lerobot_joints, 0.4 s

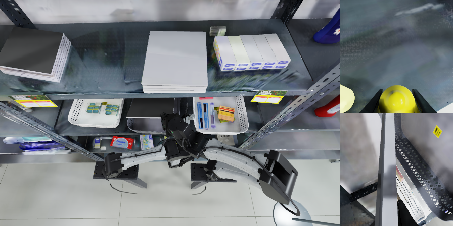R joints 58 54 23 8 22 113, 219 7 550, 76 53 -37, -43 -1 -90, 7. L joints -71 192 89 54 -38 -35, 229 -132 40, 74 -30 -60, -38 -93 -1, 27. Camera -125 -44 1241, 46 3 -89, 3 -100 -2
{"right_j1.pos": 58.4, "right_j2.pos": 54.5, "right_j3.pos": 22.8, "right_j4.pos": 8.3, "right_j5.pos": 21.6, "right_j6.pos": 112.9, "right_grip.pos": 7, "left_j1.pos": -71.5, "left_j2.pos": 192.2, "left_j3.pos": 89.0, "left_j4.pos": 54.0, "left_j5.pos": -37.9, "left_j6.pos": -34.5, "left_grip.pos": 27}

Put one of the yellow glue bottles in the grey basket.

{"right_j1.pos": 56.6, "right_j2.pos": 56.1, "right_j3.pos": 24.5, "right_j4.pos": 9.7, "right_j5.pos": 22.4, "right_j6.pos": 113.4, "right_grip.pos": 0, "left_j1.pos": -71.5, "left_j2.pos": 192.2, "left_j3.pos": 89.0, "left_j4.pos": 54.0, "left_j5.pos": -37.9, "left_j6.pos": -34.5, "left_grip.pos": 0}
